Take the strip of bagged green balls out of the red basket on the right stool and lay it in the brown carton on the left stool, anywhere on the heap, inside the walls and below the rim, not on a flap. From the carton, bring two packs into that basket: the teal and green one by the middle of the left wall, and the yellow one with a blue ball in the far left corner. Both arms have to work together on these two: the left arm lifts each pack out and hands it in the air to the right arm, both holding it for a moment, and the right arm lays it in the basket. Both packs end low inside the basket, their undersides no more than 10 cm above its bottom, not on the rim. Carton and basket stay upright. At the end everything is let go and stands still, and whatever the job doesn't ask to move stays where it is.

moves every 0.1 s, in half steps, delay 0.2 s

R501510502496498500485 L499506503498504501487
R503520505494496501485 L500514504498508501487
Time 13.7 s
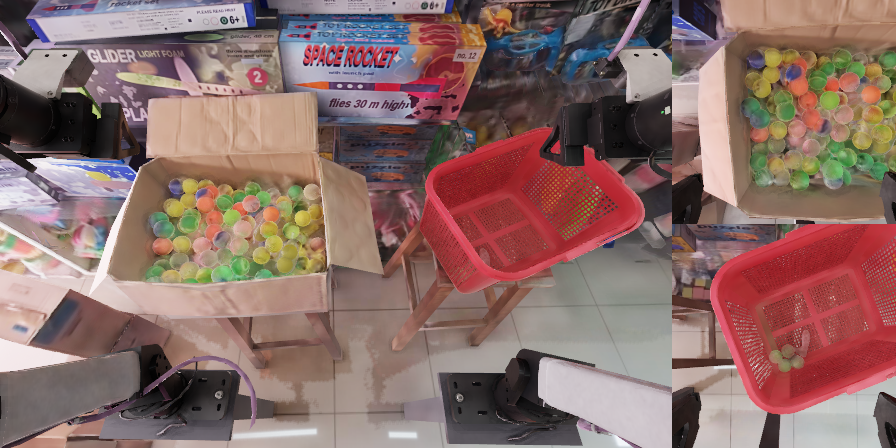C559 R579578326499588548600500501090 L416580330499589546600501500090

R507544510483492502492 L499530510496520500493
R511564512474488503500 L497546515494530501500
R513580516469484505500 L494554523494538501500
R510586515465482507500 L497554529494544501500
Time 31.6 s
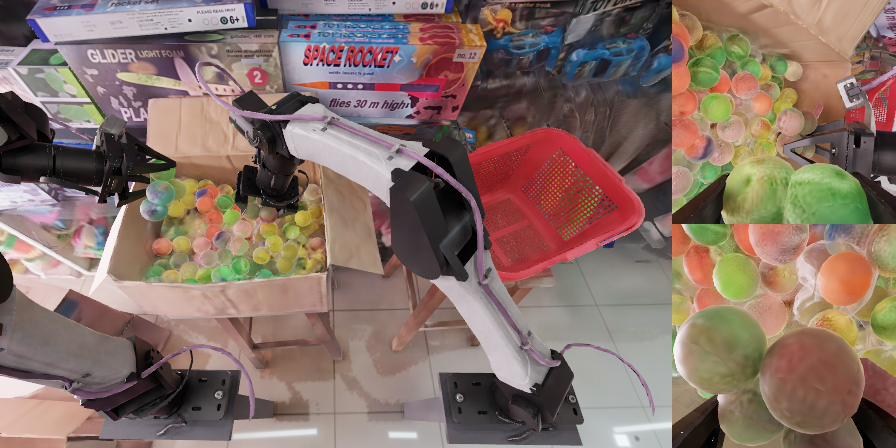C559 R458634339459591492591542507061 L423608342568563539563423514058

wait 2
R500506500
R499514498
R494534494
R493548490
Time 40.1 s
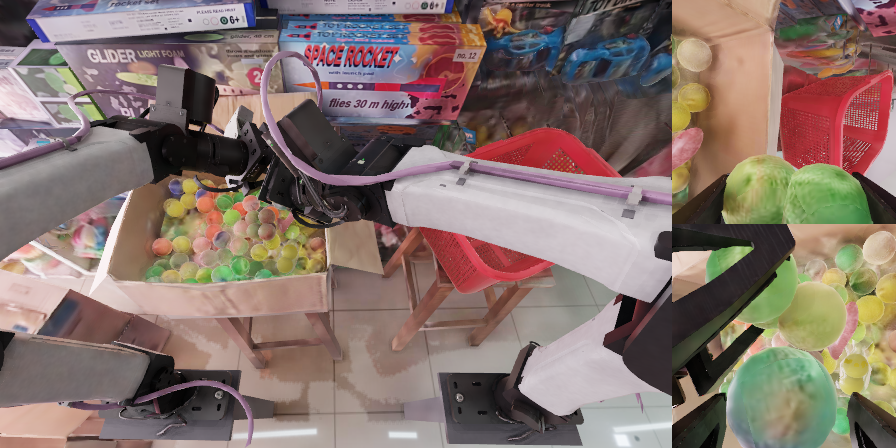C559 R476608332452573549582557495062 L475609347566564540564424514058

R497498506500498500460
R496496505500498500460
R497492504501498502460
R498492505501498502469
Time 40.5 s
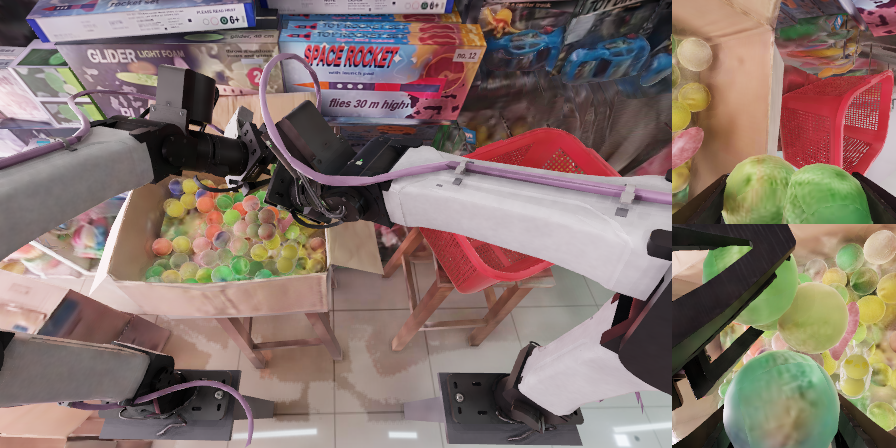C559 R475608332452573549582558495037 L475609347566564540564425515057

R498492505501498502469
R500492504501498502469
R499492503
R499492503
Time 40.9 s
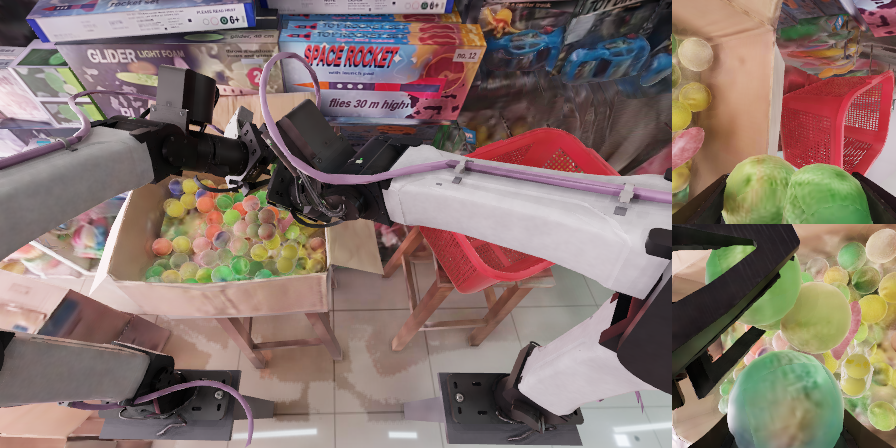C559 R475608332451573548582558495032 L475609347566564540564425515057

R499492503
R499492503
R499492503
R497492504
R497492504
R499494503
R497494504
R497494504
R497494504
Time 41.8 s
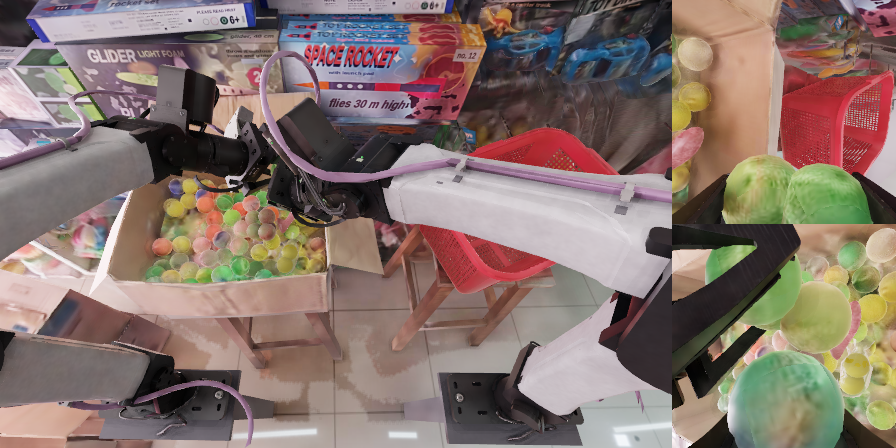C559 R475608332451573547582557496032 L475609347566564540564425515057

R497494504
R497494504
R497494504
R497494504
R497494504 L500498500500500500533
R497494504 L500498500500500500533
R499496503 L500498500499500498527
R506514490497500495490 L497498504
R510524485494500489490 L491492500
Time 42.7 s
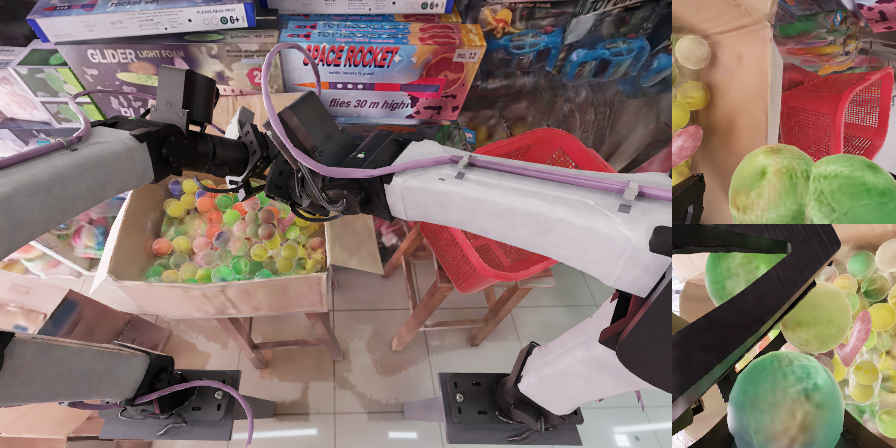C559 R474605334449570550580560497032 L476609347567564539564424513089

R510524485495500491490 L485486494
R533524489493500490490 L460476485501504511500
R553524492492498489490 L436464478504510520500
R550520491493498490490 L440460482506508519500
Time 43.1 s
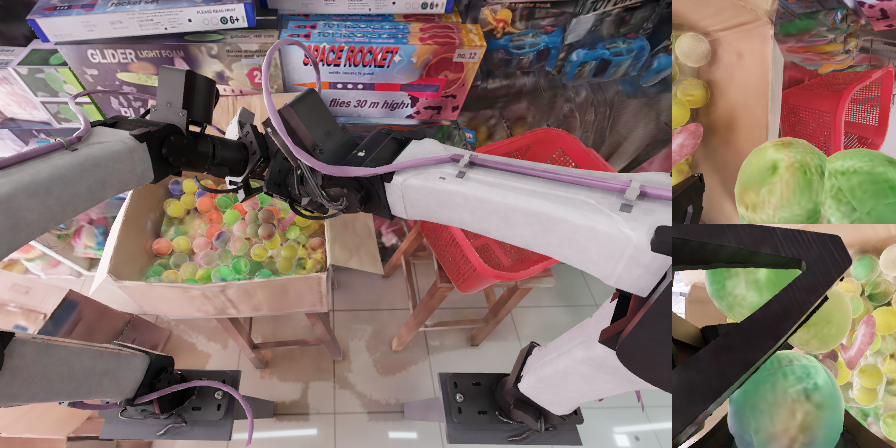C559 R474605334449570550580561497032 L475609346567564537564425514089

R569506497495496491490 L446470488507510526462
R579498494493492492490 L455490488505514531462
R587502489493488490490 L453498493506516536480
R591506487491486491490 L448504501506516540500
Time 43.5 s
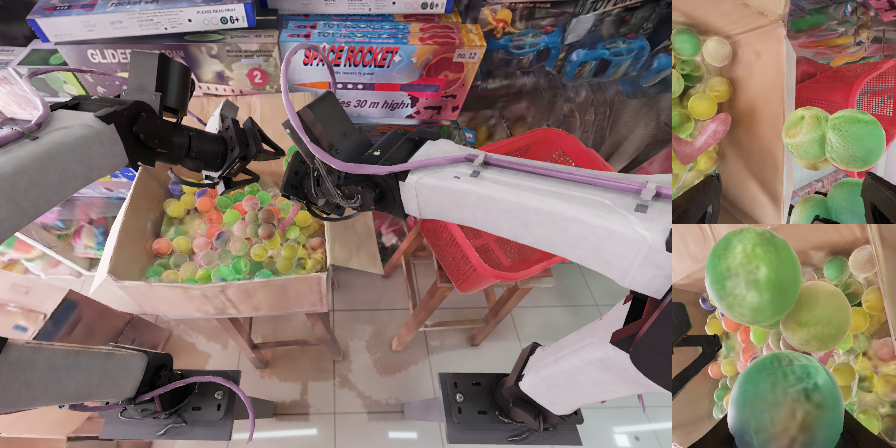C559 R482608335453573549582557494032 L468605344564569535571430508062

R588512482490484490490 L446512502504514541500
R586514478488482491490 L446516502505514543500
R583514478488480491490 L446514502505514543500
R583512478488480491490 L447512503505514543500
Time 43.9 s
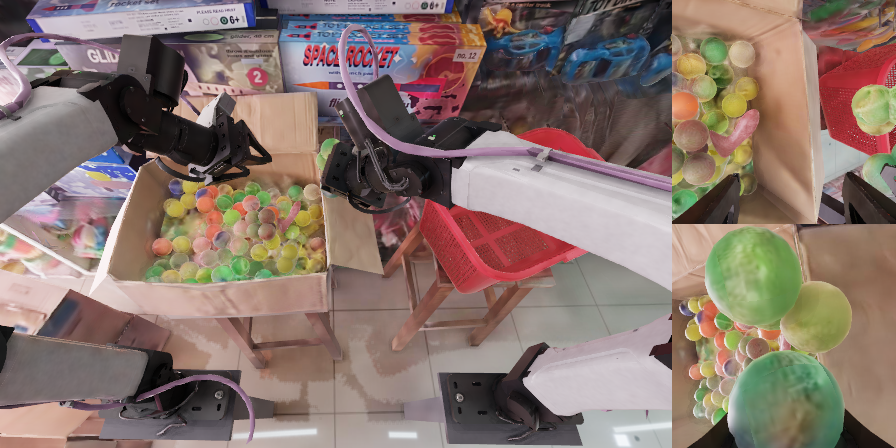C559 R498607337455576547584554493032 L463604343556577531581442498052

R582514476488480491490 L447510506505514543500
R581514474488480491490 L444510505505514543500
R581516474486480491490 L444510505505514543500
R581514474487478493490 L444508505505514543500
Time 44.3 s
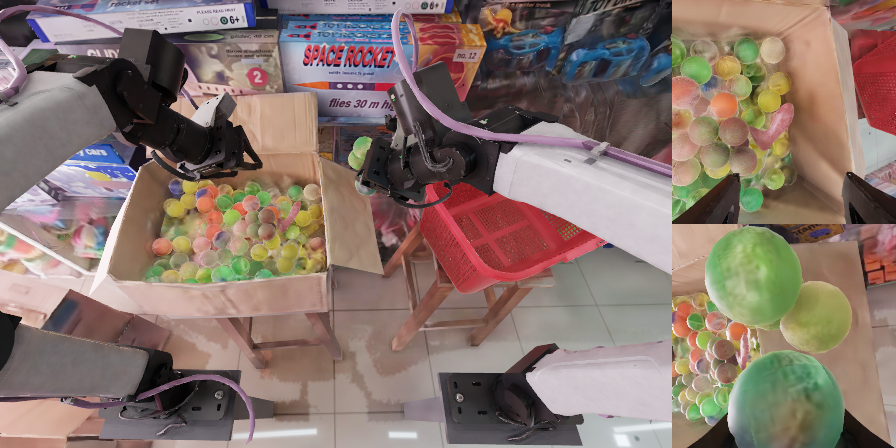C559 R513607339458579544587549494032 L458606343545585529589457488052

R579514473487478493490 L444508505505514543500
R576512472487478493490 L446506504505514543500
R572510470488478495490 L447506506508514544500
R572506473488478495490 L447504506508514544500
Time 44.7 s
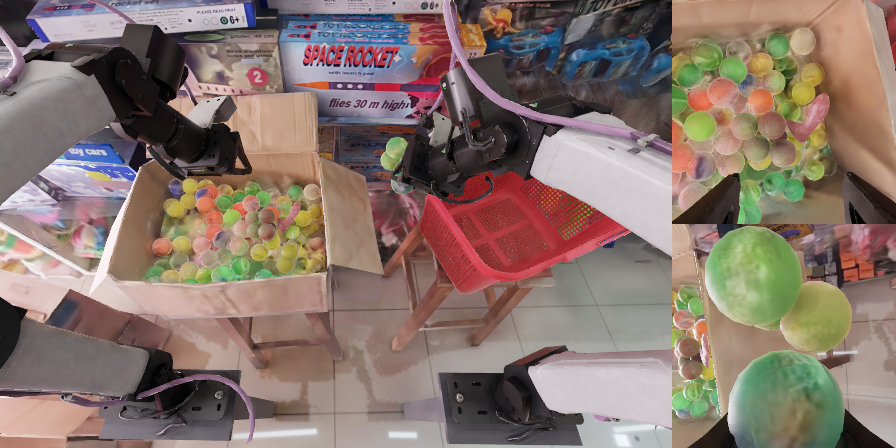C559 R528609340461583540589545494032 L452607343532591527594473478052

R572502477489478497490 L447504508508514544500
R569496481490478499490 L447502508508514544500
R568498483490478499490 L449500507508514544500
R566504483487478498490 L451500506508514544500
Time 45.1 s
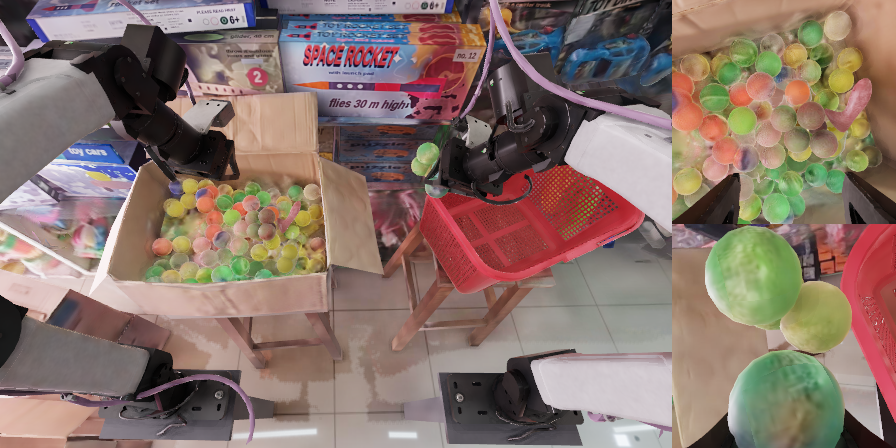C559 R544610339464587535592540495032 L446608343519594528595490469052

R565510481486478499490 L451500506507516542500
R565510481487478500490 L450500504505514543500
R564516484487478500490 L449502503506514545500
R562520485488478502490 L449504503506514545500
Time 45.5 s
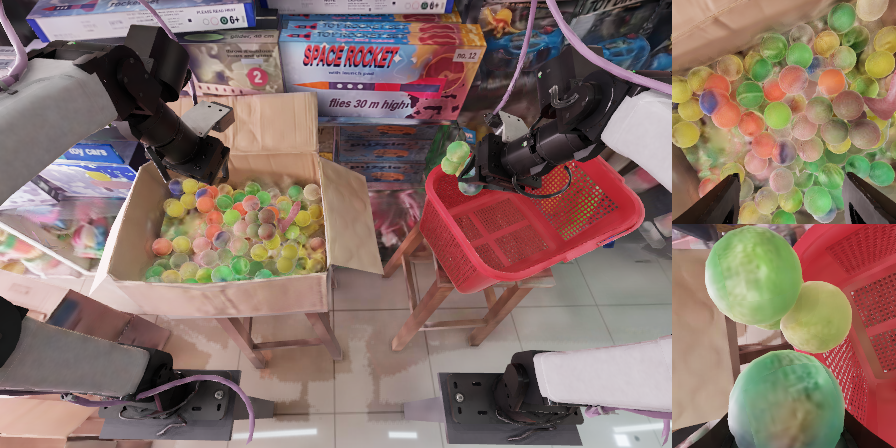C559 R560611340468590530594535497032 L440609344504595530591509459052

R556532486488478502490 L448506501508516544500
R551540486488480504490 L448500505509516543500
R542552489490482503490 L447496508512516543500
R536558492493484504490 L447492511514516543500
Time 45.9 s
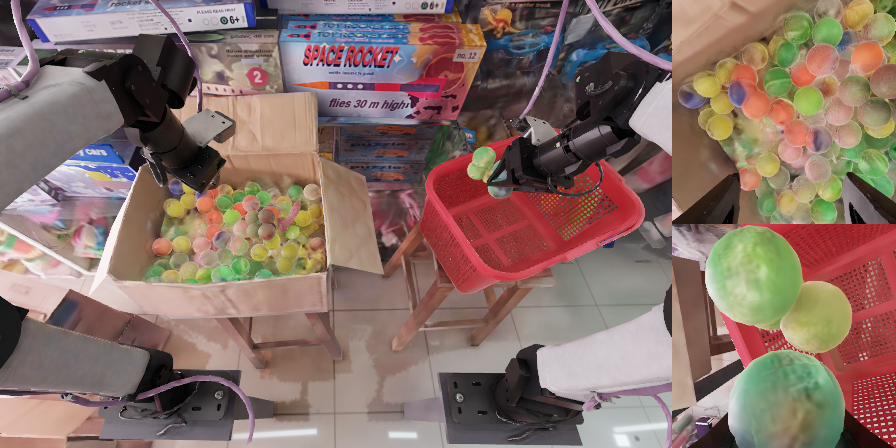C559 R572614340470592526595531500032 L435611343492595530584522451052

R524570494493486504490 L444494510516514542500
R518584495494488506490 L442496511516514542500
R505596493494490506490 L440504514516514542500
R498598496497492506490 L439508517517514541500
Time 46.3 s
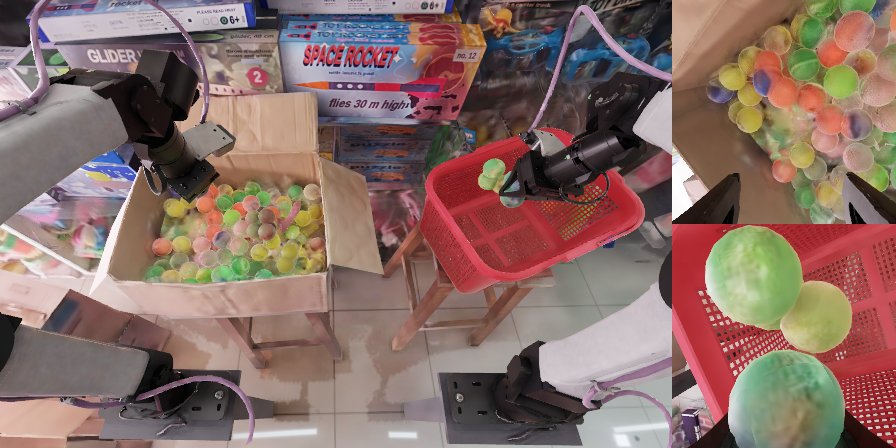C559 R580623340471593522596529503032 L430614343480592533573537443052

R495594498498494505490 L435512519517512541500
R490594503498494505490 L434516522518508533500
R488596502500496504490 L438518524518506529500
R485596501501496506490 L444520526518504524500
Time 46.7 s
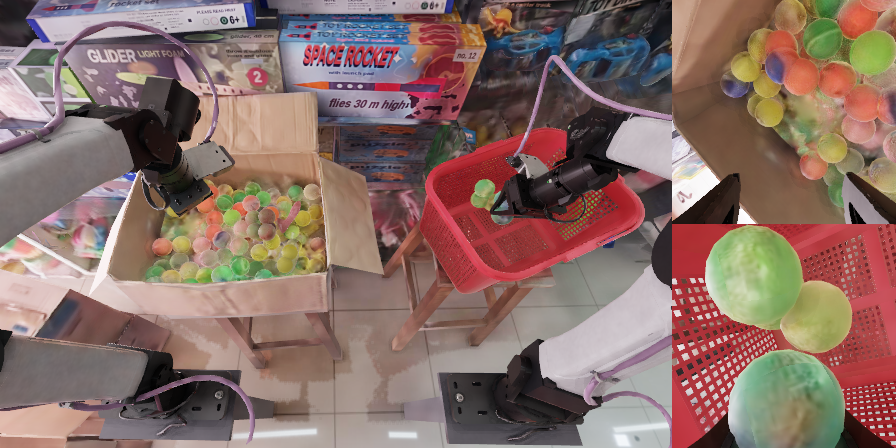C559 R582638340470594519595530505032 L423620342469588537560548436052

R482594501501498506490 L451524527517500518500
R481594503499498507490 L453526527517498514500
R480592504499498507490 L458532527515496510500
R479564500499498507490 L467524523511494508500
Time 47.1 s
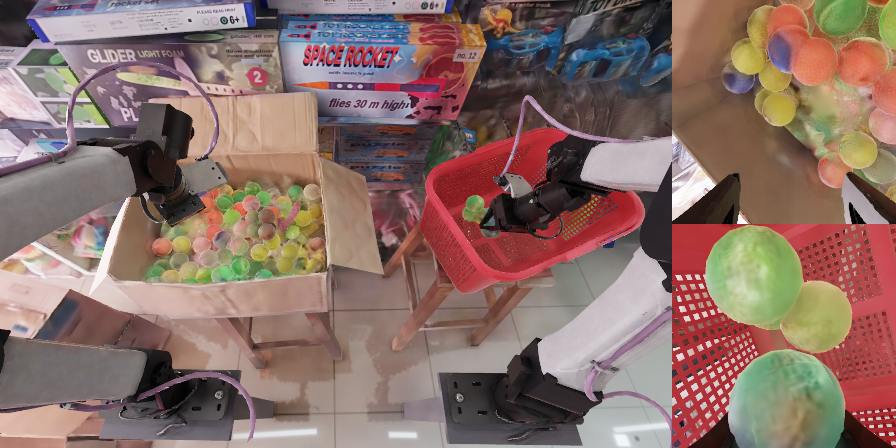C559 R582652340470594519596529505032 L417627343464584541552555434052

R478556498499498507490 L472524520510494506500
R480550497499498507490 L474518519510494506500
R477556492498498508490 L474524514509494504500
R475554484493498508490 L474524512506494503500
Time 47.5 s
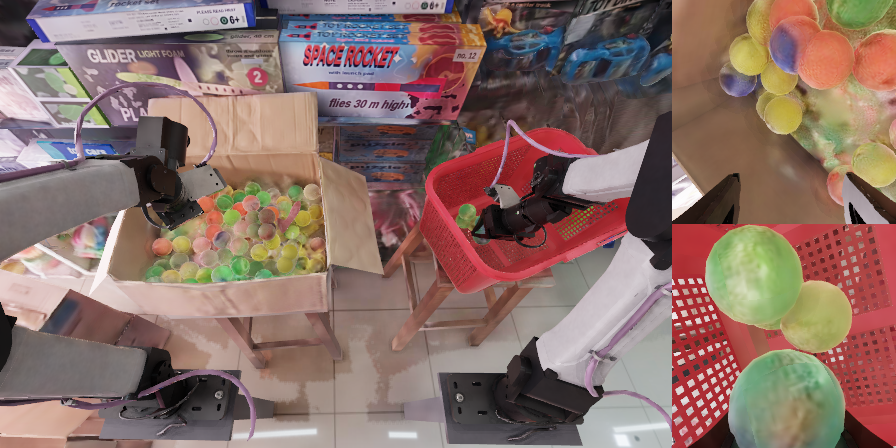C559 R582662342471594520596528506032 L414632345463582544550557435052

R474544482493500508490 L478518510506492503500
R476536486493500508490 L481512510508492502500
R475534484494500510490 L482512510506494503500
R476528481491498509490 L483508507505494502500
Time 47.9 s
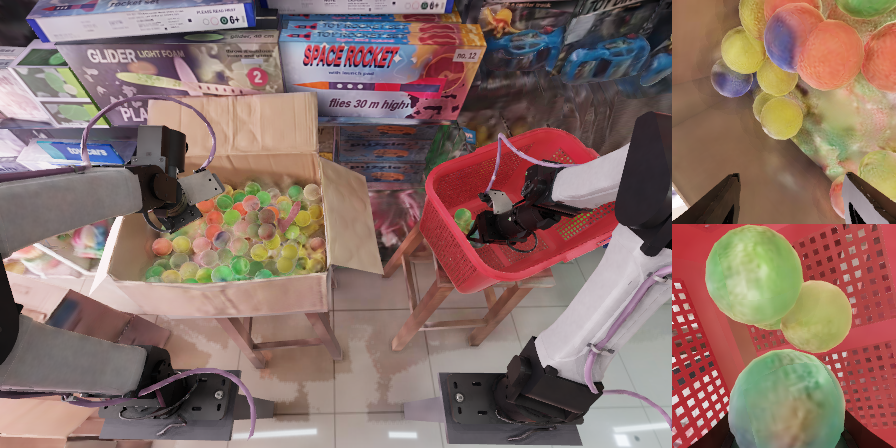C559 R581669343472593521596528507032 L412636346462581544550558436052

R475528479491498509490 L482508505505494502500
R474528478491498509490 L482510505505492502500
R476530477491498509490 L484512504504492503500
R476528477490500510490 L484512504504492503500
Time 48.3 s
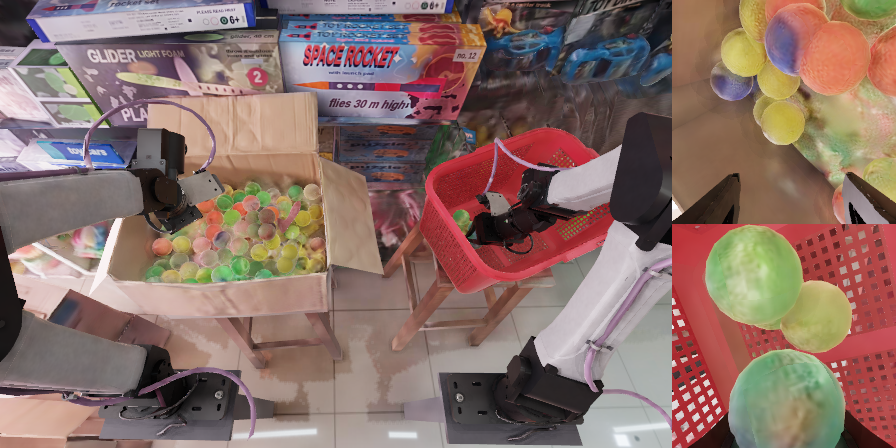C559 R581671344472593522596527507032 L411637346462581545550559436052

R475524475490500510490 L486506503504492503500
R475518475490498510490 L485502501504492503500
R475514475491498509490 L485502501504492503500
R477514474490498510490 L485502501504492503500
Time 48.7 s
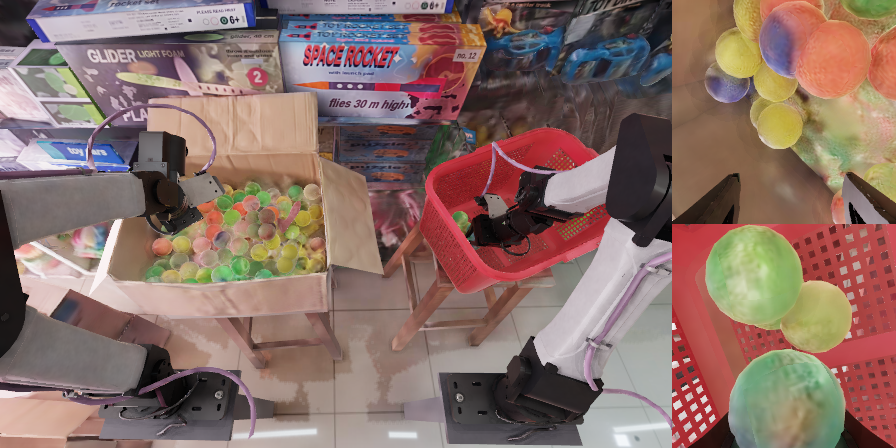C559 R581673344472593522596527507032 L411639347462581545550559436052

R477514474490498510490 L485502501504492503500
R478512476491498509490 L488502499501494502500
R481508481494498510490 L493500499
R486502487495500507490 L495498498
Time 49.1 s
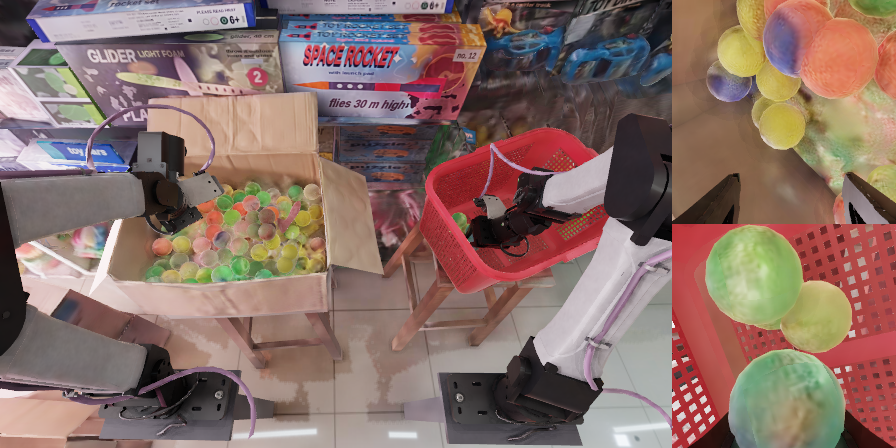C559 R581674343471593521596528507032 L410639347462580545550560437052

R493500495 L496498500
R497498499 L496498500
hold
hold
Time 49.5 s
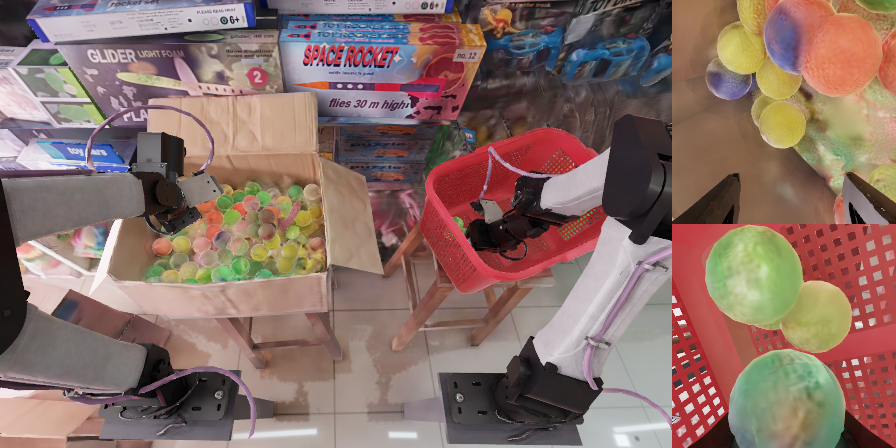C559 R579675341468593518595531506032 L410639347461580545551560438052

hold
R502498504
R502498504
R502498504
R502498504
R502498504
R502498504
R502498504502500499522 L496506505
R502498504502500499522 L491510509
R501498502502500499519 L484526520
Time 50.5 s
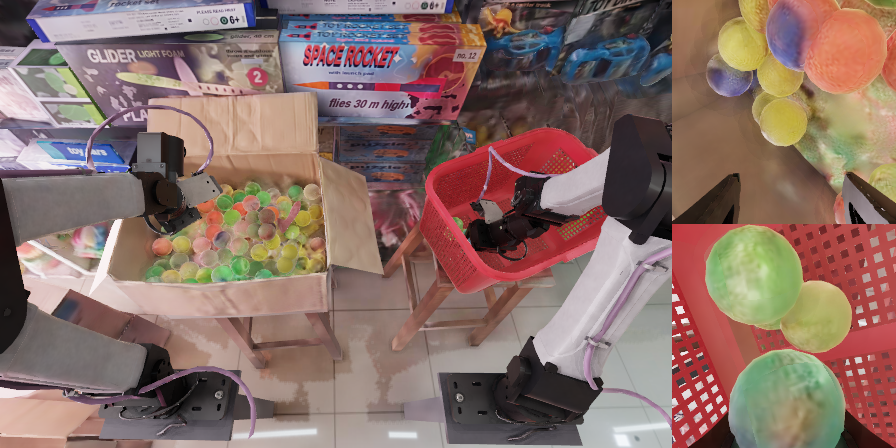C559 R578675341468593518595532506033 L409639347460580545551560438052

L479534532
L477540542504502500500
L477540551509504500500
R503490501 L483530552511506499500
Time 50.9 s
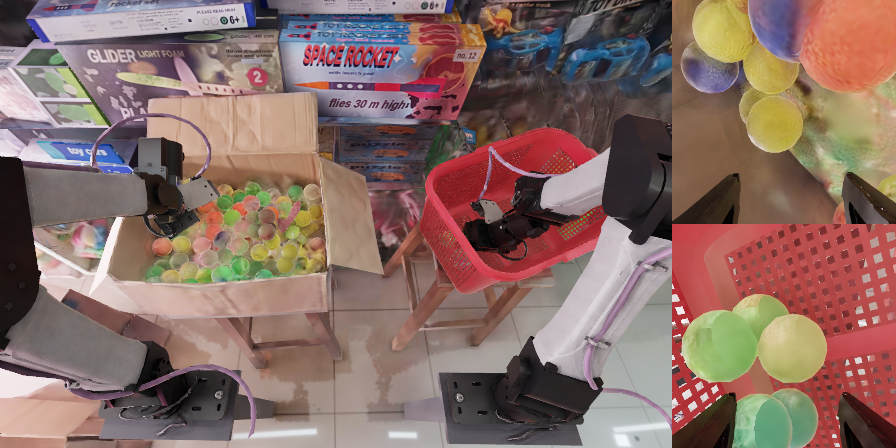C559 R578675341468593518595532506052 L405645347458581541553558438052

R506482499 L485524549511508499500
R512458496 L493510542511508499500
R519434492 L498504535509508500500
R519412492 L504498528508508498500
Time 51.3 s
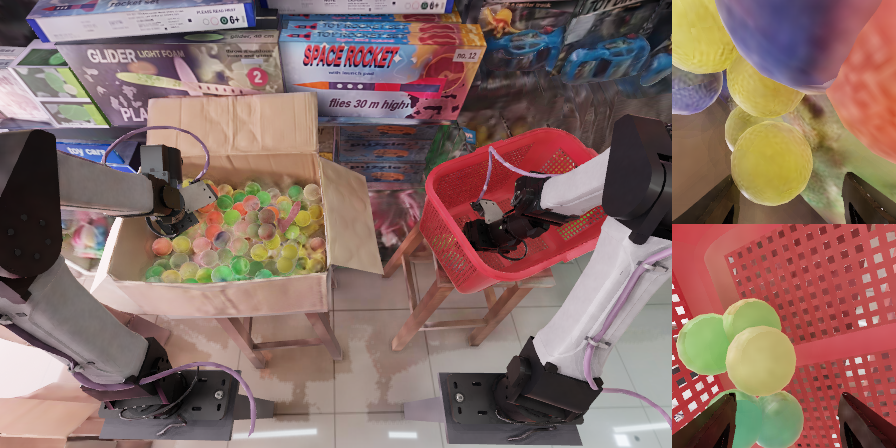C559 R578675341468593518595532506052 L401653351457581540554558439052

R519404490 L504496520506508499500
R514404488 L506496515504506498500
R508408485 L507496512504506498500
R507410483 L506498511502506499500
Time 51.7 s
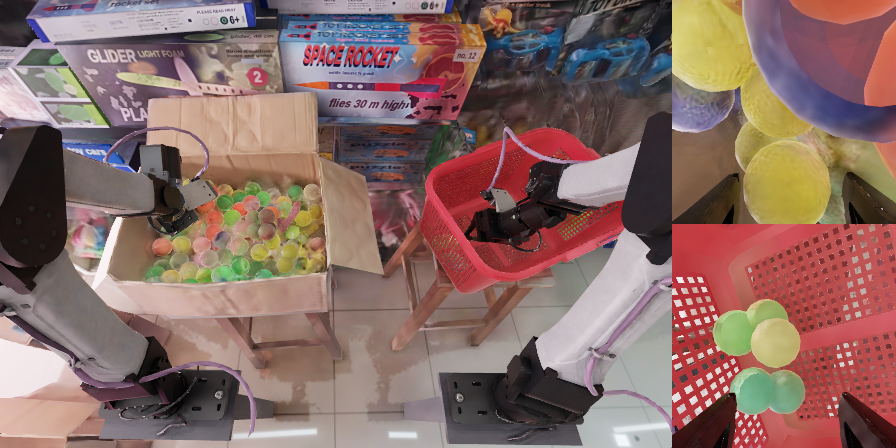C559 R580663341469593520595531506052 L400653354458580543553560440052

R506412481495498503500 L507498510502506499500
R506412481 L507498508502506499460
R505410479 L506498506502504499460
R503408480 L503498505502502499467
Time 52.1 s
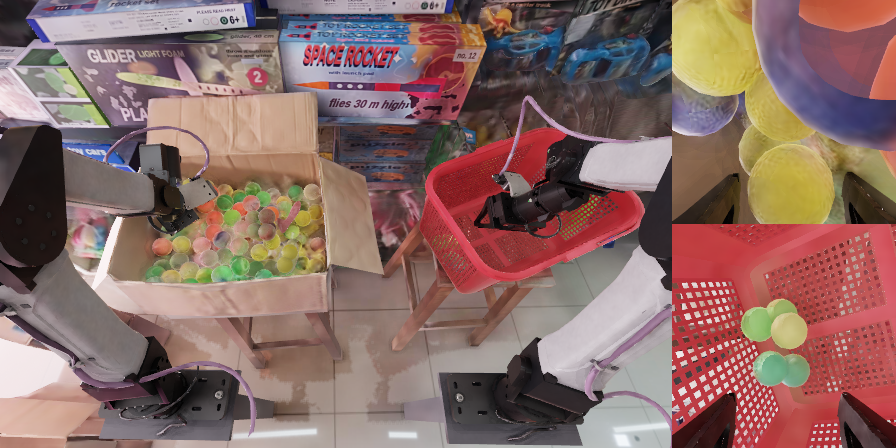C559 R581649342469593520595531506052 L401653355458580544552560440043

R503408480 L503498505502502499469
R502408478 L504494503502500499469
R499408478 L505490502502500499469
R493408479 L511474494
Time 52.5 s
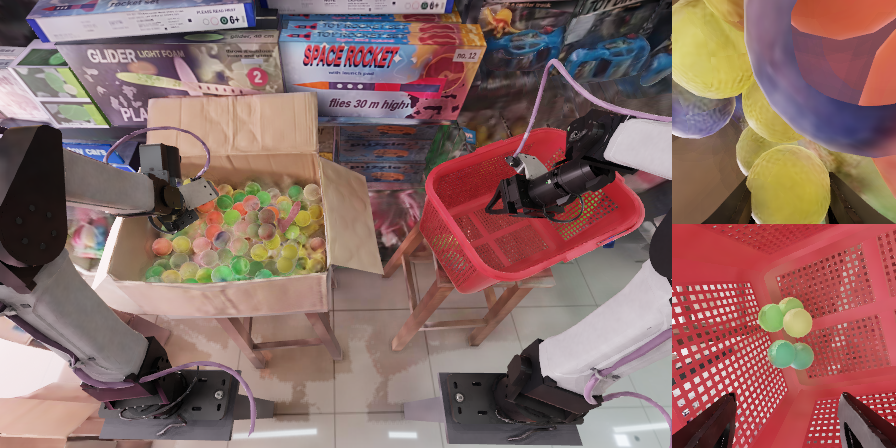C559 R582634342469593520595531506052 L401653355459580544552560439032

R489408479 L518458488
R475412479 L525426484
R465416478 L531400481
R459428479 L529392482
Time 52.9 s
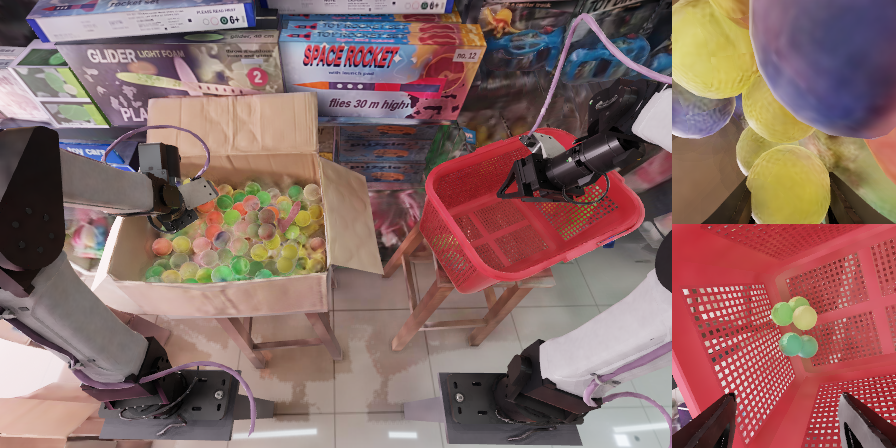C559 R582623342469593520595530507052 L402651354460580544552560439032

R458438482 L524398478
R464446483 L520408473494494501490
R476460486 L511436474494494501490
R479462486 L508442473495492503490
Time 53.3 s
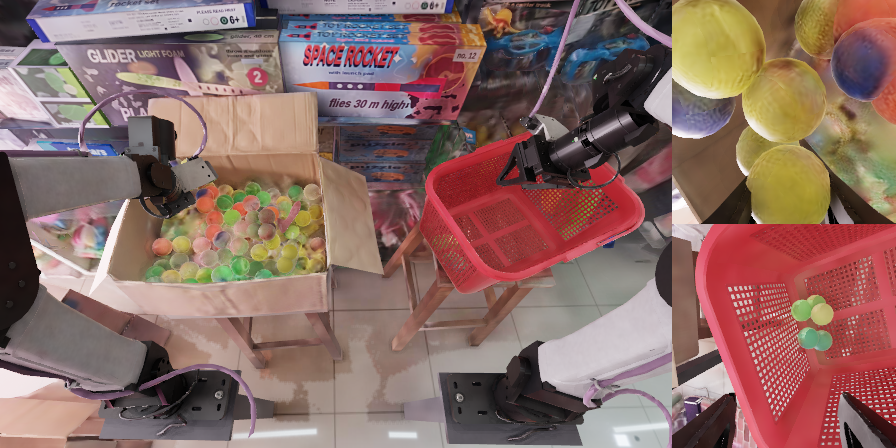C559 R576612341468593519595531508052 L407633355462579548551561439032

R480464488 L507446471495492503490
R479462491 L509440475495494503490
R482462492 L506438478499494503490
R487466493 L505446479499494503490
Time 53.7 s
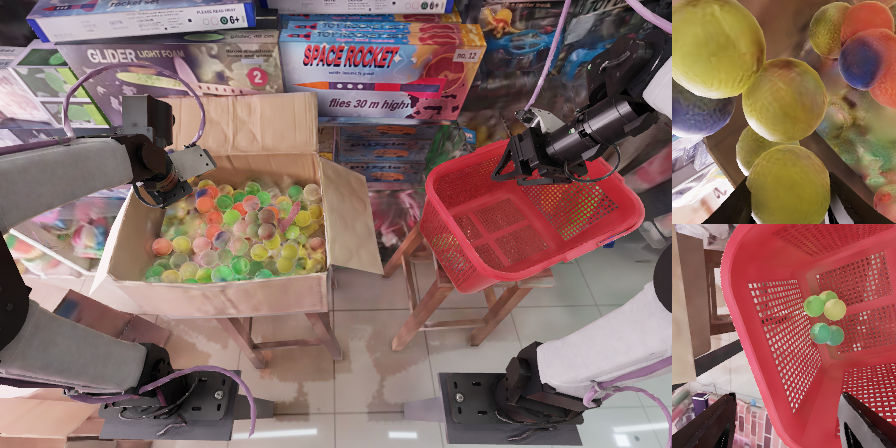C559 R573609340467593518594532507052 L409627354462580546551560438032

R491472491 L503460476497494504490
R493474492 L502466478497494504490
R495476491 L500466479497494504490
R494476494 L499462482500494504490
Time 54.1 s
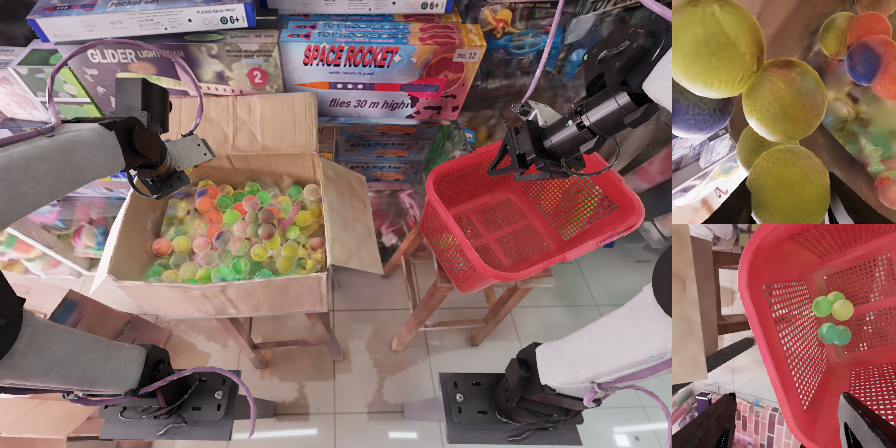C559 R570606340467593518594533507052 L410621354462580546551559438032

R494476494 L500460484502494504490
R494476494 L500460484502494504490
R499476494 L500464484502494504490
R502478495 L499470485502494504490
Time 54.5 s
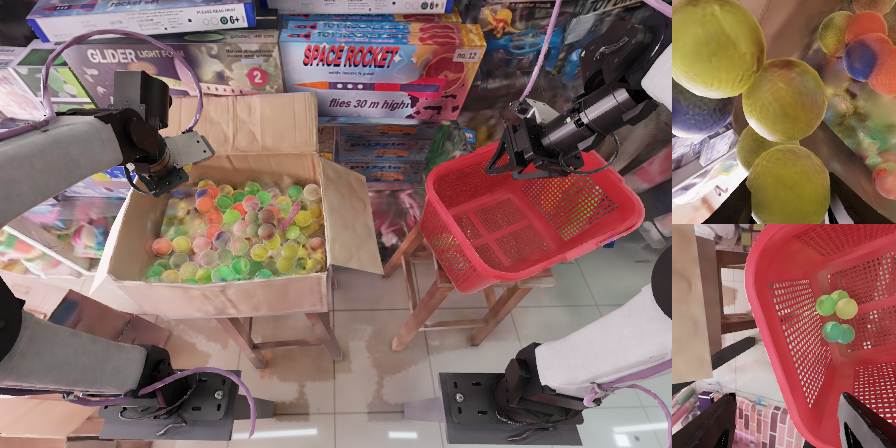C559 R569605340466593517594533506052 L411619354462581545551559437032

R503482494 L498476483502494504490
R503484494 L496478484502494504490
R503484494 L497478486505494504490
R503484494 L496476488505494504490
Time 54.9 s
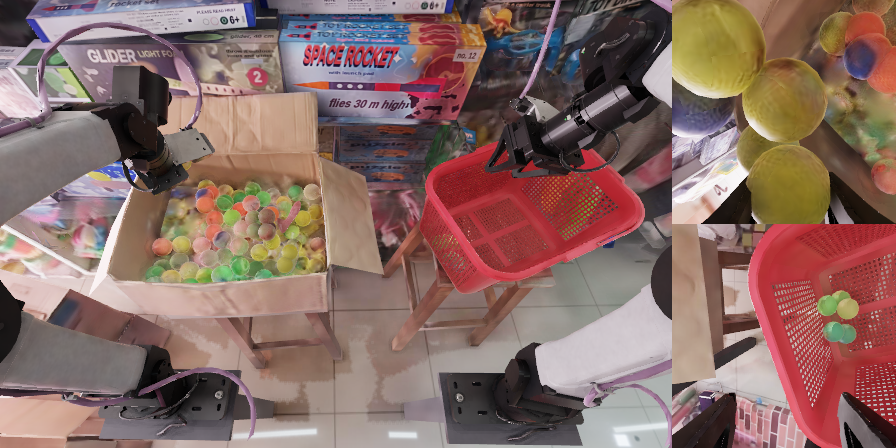C559 R568604340466593517594533506052 L411617353462581544551558437032

R502486495 L497480490504494503490
R504492498 L495490491
L497500495
hold
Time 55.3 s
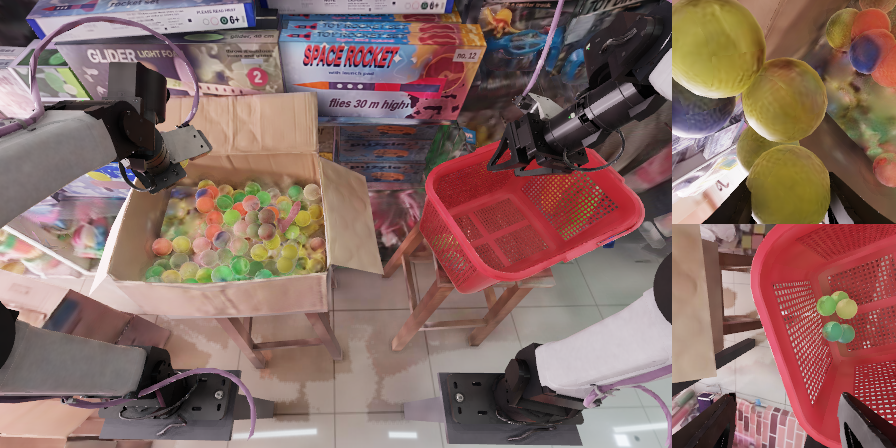C559 R568602340467593519594532506052 L411614352460580545552560439032

hold
hold
hold
R489500501498502501537 L507500501501506502490
R480500502495504503537 L515500499503508501490
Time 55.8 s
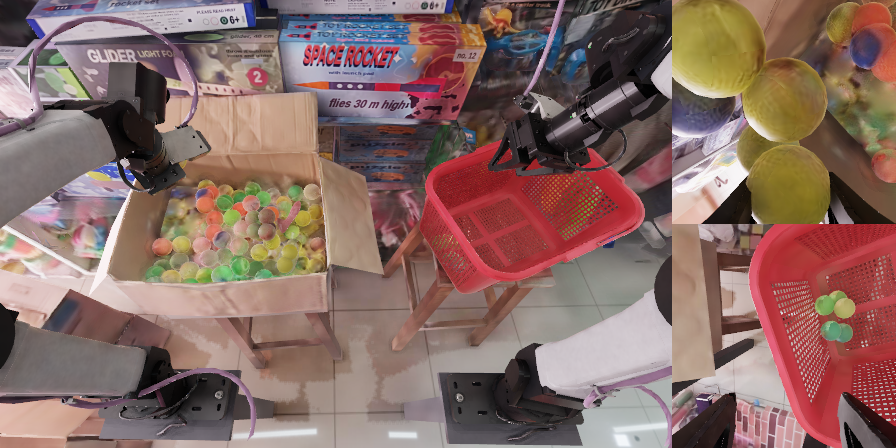C559 R569602339468593519595532506052 L411614351459580544553560440032

R458498502489508506519 L530498493505518502490
R443496504484514509500 L542500489506524503490
R427498503479518511500 L551504486507532505490
R422502503474524514500 L556506490510536506490
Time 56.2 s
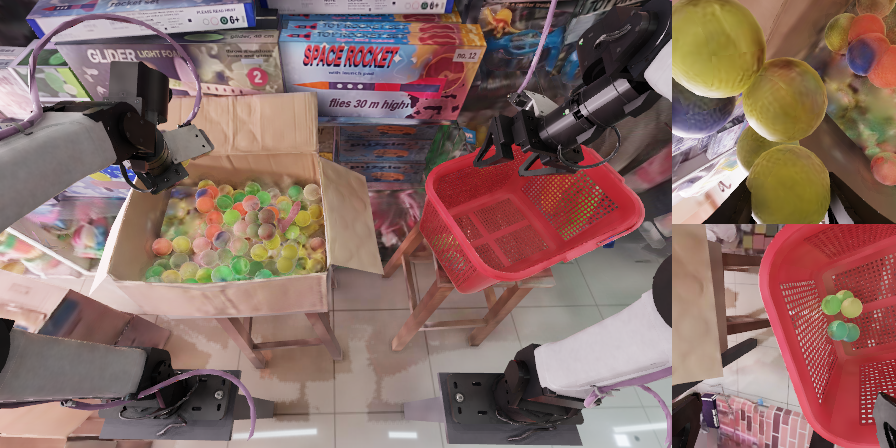C559 R563600340467593518594533504089 L414613350461578549549562439032

R420506503470526516500 L559506491510536506490
R419504501468528517500 L560504493512538505490
R416504500468528520500 L562502496511538503490
R414502501468528520500 L561504494511538503490
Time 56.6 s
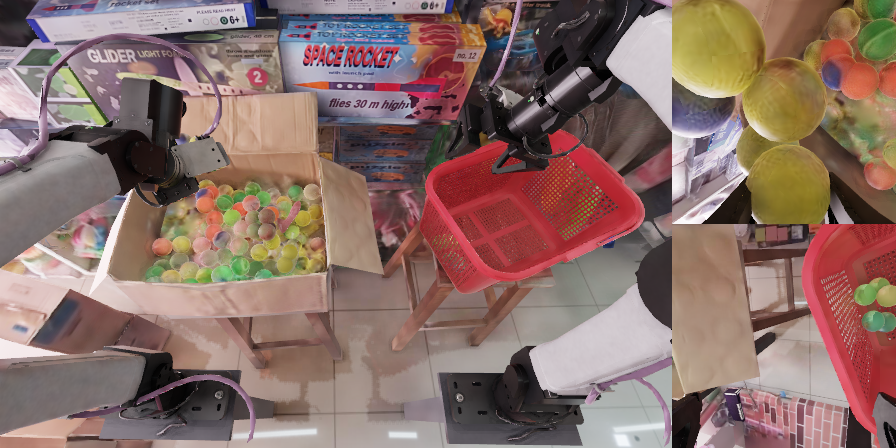C559 R550599341463592512592537493089 L423612347468574559536567435032

R414502501468528520500 L562504496511540503490
R412502502467528518500 L562506494512540505490
R411502500467528518500 L562504494514540504490
R411502500467528518500 L565502494514540504490
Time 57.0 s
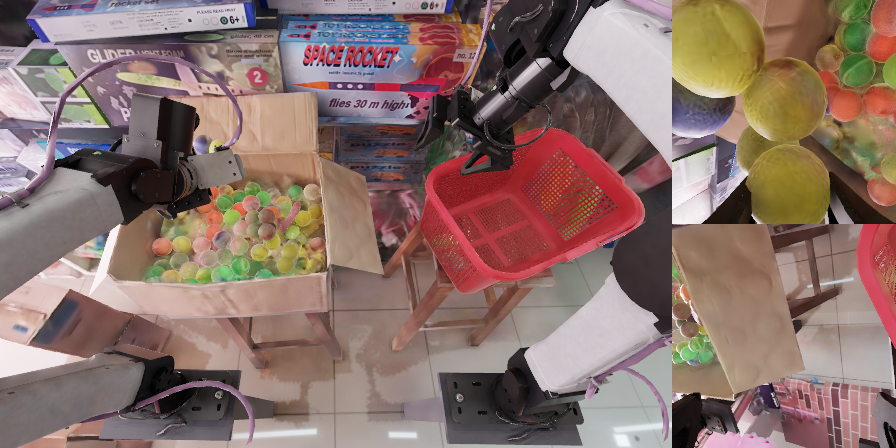C559 R539598341458591506588542480089 L431611346475571566525571434032

R411502500467528518500 L563500495514540504490
R412502502467528518500 L565500494514540504490
R411502503467528518500 L565502494514540504490
R412502505467528518500 L567502493514540504490
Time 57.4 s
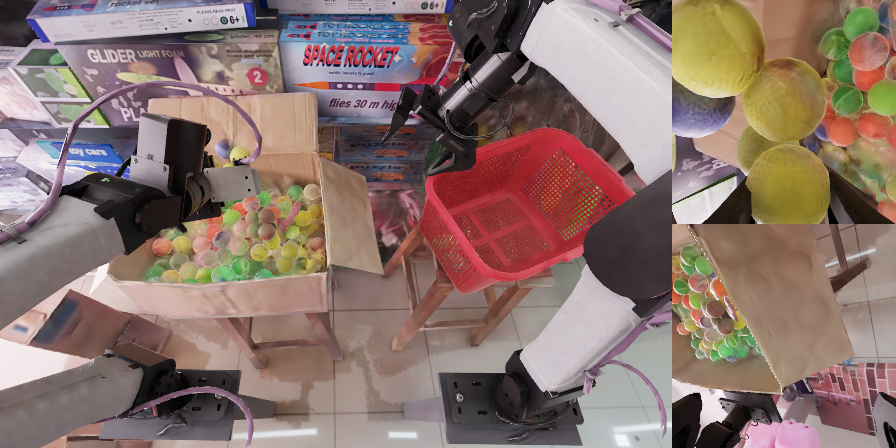C559 R525596342452588500582545465089 L440610343486566574511575435032

R410502506467528518500 L567502493514540504490
R411502507467528518500 L569500492514540504490
R413502508468526517500 L566498492514540504490
R419502510472524515500 L561498492513536502490
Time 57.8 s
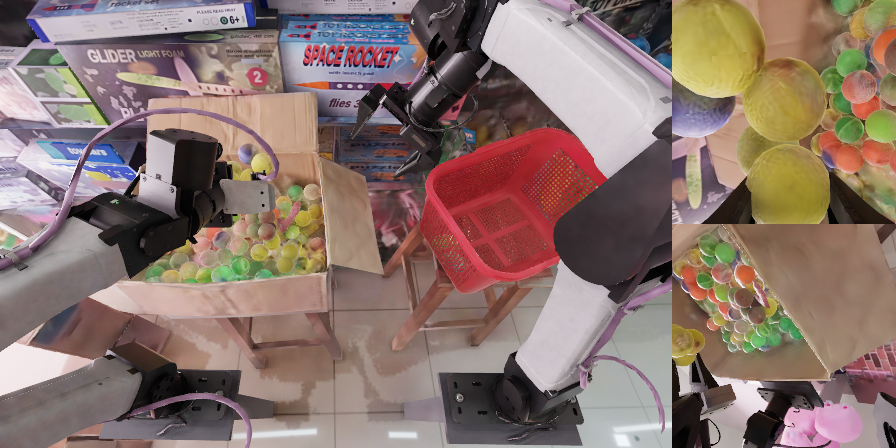C559 R512595341445583494574545449089 L449610341499561579498579439032

R433504511478520514500 L549500494510530501490
R444506510482516512500 L546502496508528502490
R454506511483514511500 L539504497507524501490
R457508512485512510500 L537504496507522501490
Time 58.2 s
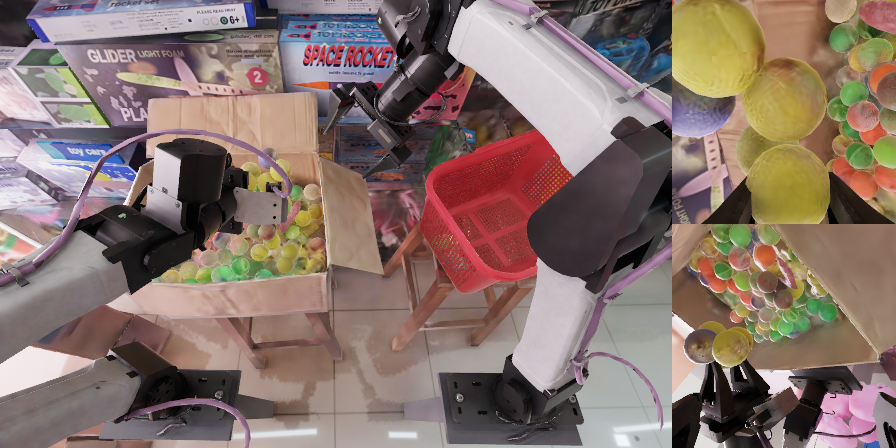C559 R501594341440579491565543437089 L457609340510557581487582444032

R461510512487508509500 L531506495507520501490
R465510510488506507500 L528506496505518502490
R469510510491504505500 L523506497504516500490
R473512508492504507500 L524506498504514500490
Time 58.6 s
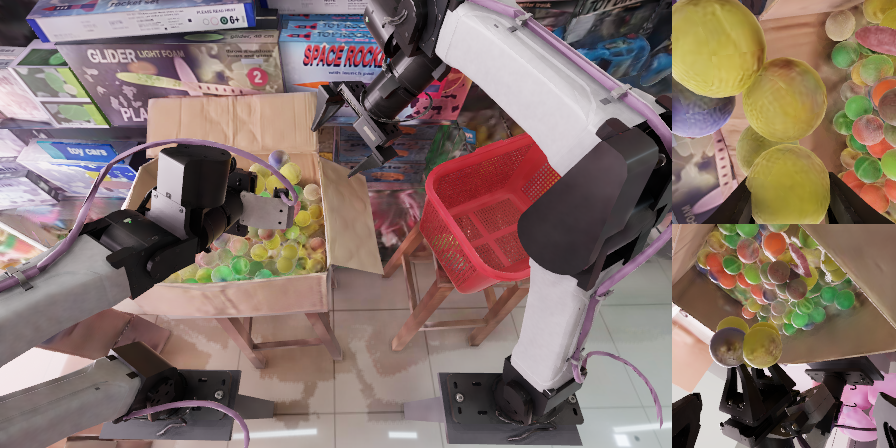C559 R496593342437577490560541431089 L460609339515555582482583447032

R473512505491504505500 L523506497504514500490
R473514508492504507500 L525506496504516500490
R477514508491502505500 L521508498504514498490
R481516508494502506500 L517508498502510499490
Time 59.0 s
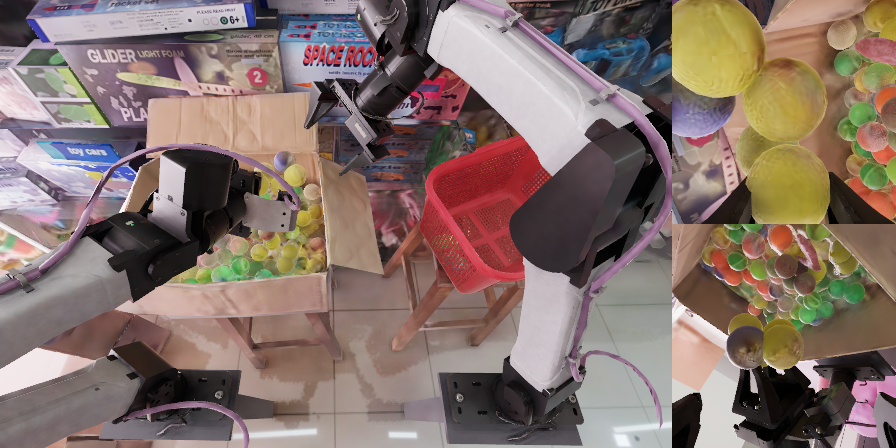C559 R493593342435576490558540429089 L463608339518554582480584449032

R486516508 L515508499502510499490
R489516506 L512508498502508499490
R490518503 L511508499502508499490
R490518503 L511508499502508499490
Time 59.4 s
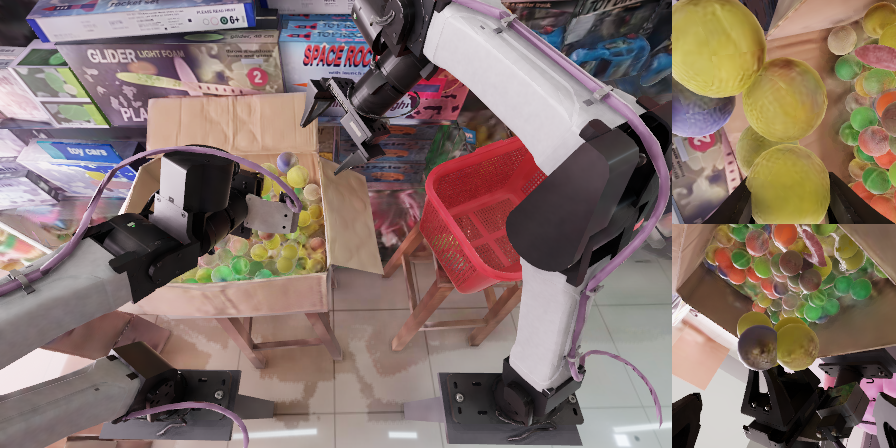C559 R491592343434575491556540427089 L464608338519554582479584450032

R492518502 L509506500502506499490
R494514501 L507504501
R496512502 L505502502
R498506501
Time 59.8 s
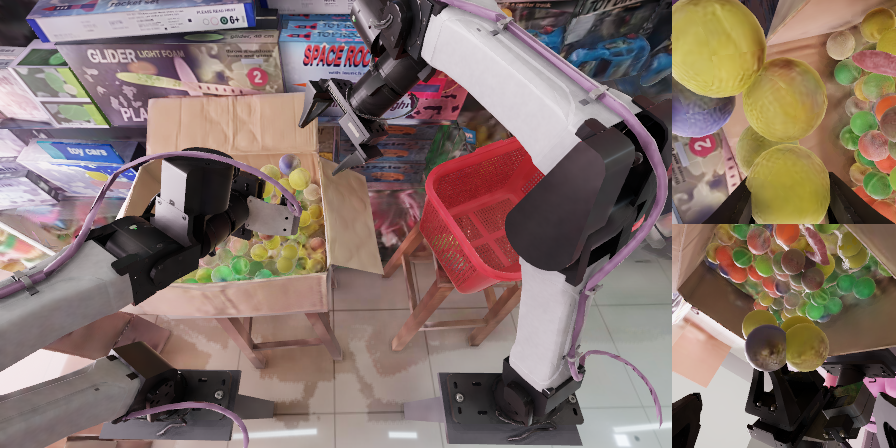C559 R490593343433574490555540427089 L464609338522553582478584451032

L500504500
L500506500
L499506498
L497506499
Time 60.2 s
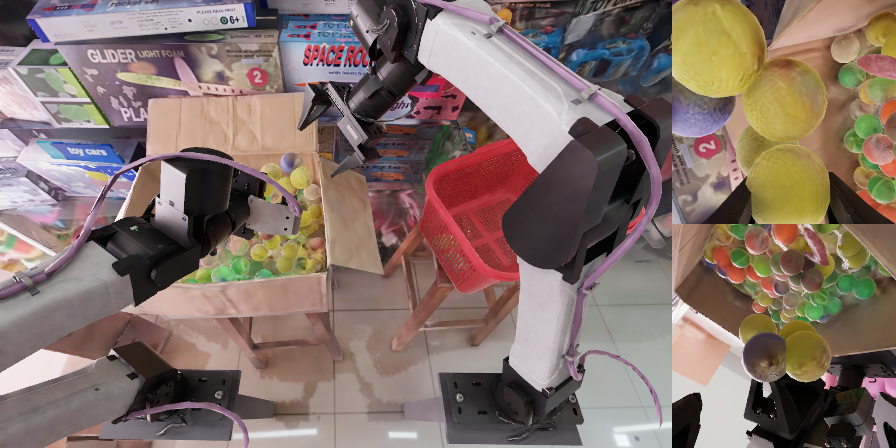C559 R490594343433573489556540427089 L465608338523552582478585452032

L497506499
L498504501
hold
hold
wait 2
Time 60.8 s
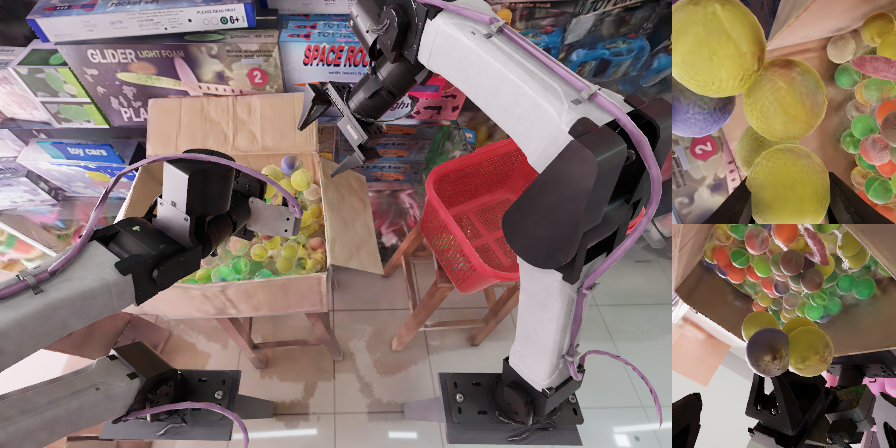C559 R490594343433573489556540427089 L465609338522553582477584451032

R495508498
R488514495499498503500
R473530492497496506500
R464532492498496508500
R464522497501496511500
R466516500503498510500
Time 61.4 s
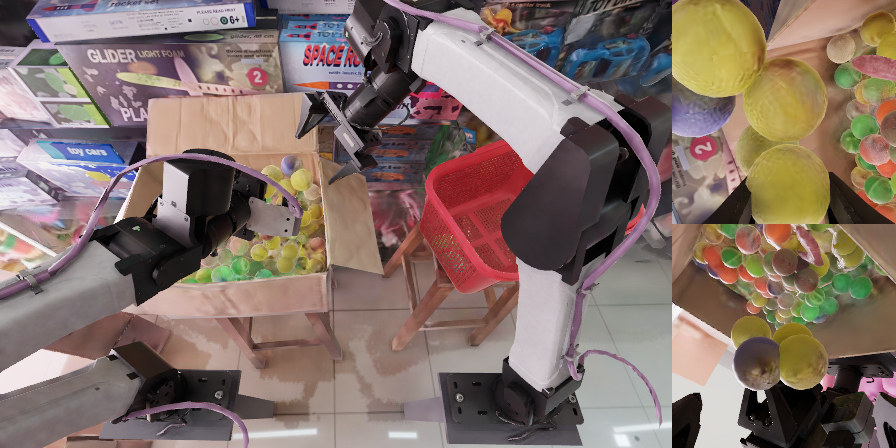C559 R488599342433573486556537426089 L465609338522553582477584451032

R470514503505500509500
R472512504504500507500
R474508503503500505500
R478504505504500507500
